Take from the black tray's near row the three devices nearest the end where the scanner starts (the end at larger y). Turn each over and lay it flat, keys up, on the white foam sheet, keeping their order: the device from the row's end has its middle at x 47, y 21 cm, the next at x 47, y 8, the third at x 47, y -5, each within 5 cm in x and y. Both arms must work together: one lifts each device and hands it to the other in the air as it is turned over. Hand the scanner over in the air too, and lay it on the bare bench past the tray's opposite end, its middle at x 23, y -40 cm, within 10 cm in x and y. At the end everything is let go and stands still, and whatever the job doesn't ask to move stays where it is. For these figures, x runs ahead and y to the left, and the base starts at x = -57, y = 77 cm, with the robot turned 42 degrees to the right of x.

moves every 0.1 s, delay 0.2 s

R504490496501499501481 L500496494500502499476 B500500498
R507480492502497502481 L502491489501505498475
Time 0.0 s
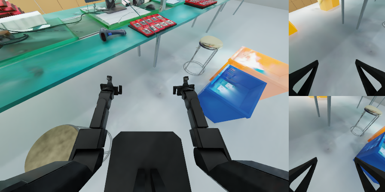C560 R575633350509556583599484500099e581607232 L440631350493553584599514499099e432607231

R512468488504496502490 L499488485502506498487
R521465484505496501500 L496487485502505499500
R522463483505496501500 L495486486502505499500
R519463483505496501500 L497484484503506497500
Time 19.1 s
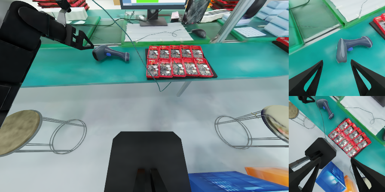C560 R541497317470593522570506571080e621472266 L433555354530574560589500455074e379548263

B493495498
hold
hold
hold
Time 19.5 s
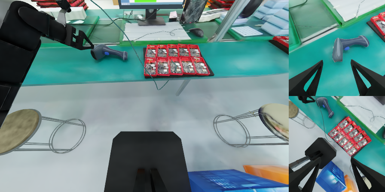C560 R540497317469593521569506572080e620472267 L431555352529574560590500456074e378548261

hold
L501508501
L503516503
L505529507
Re498491493 L507540510496500500500e505507505
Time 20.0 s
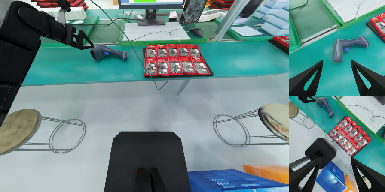C560 R540497317469593521569506572080e620472267 L431555353529573562590501456074e378549262

Re498490492 L510541512496501499500e508509509
R502497500 L509536512497501500500
R500497500 L508527512
L508526510
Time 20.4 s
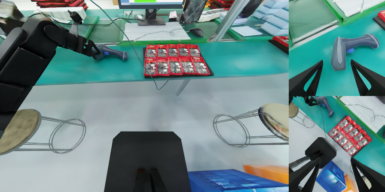C560 R540497317470593521569506572080e620470266 L433566358529573562590501456074e380551263

L506518505
L502512501
L502512500
L502511500
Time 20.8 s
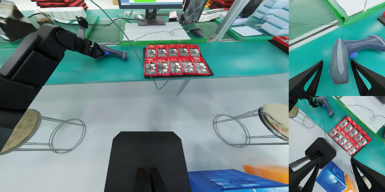C560 R540497317469593522569506572080e620470265 L435570361530573562590501456074e382553265

L502512499497500500460
L502512499497500500460
L499512499497499501460
L499509499498499501467
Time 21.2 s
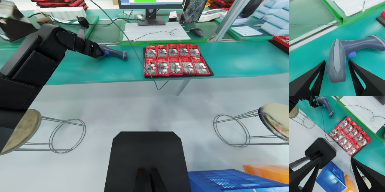C560 R540497317469593521569506572080e620470265 L436570361530573561589500455041e382553266

L499509499498499501467
L499509499498500501467
L498496491
L496483484498500500490
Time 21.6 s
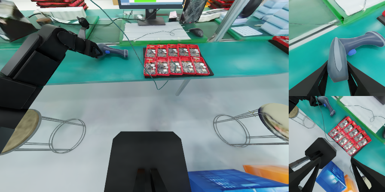C560 R540497317469593521569506572080e620469265 L435570361530573561590501455041e382553266

Re498493495 L500472477499503499490
Re498493494 L501464474501505499490
L501463479503504498490
L502462480503505498490
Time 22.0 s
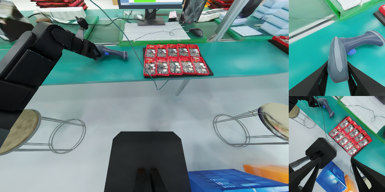C560 R540497316469593521569506572080e619469264 L436567353532578554588496453041e380550263

L504461477502506498490e487477489
L503458478504505499490e486473488
L502458477504505500490
L508463475501506499490
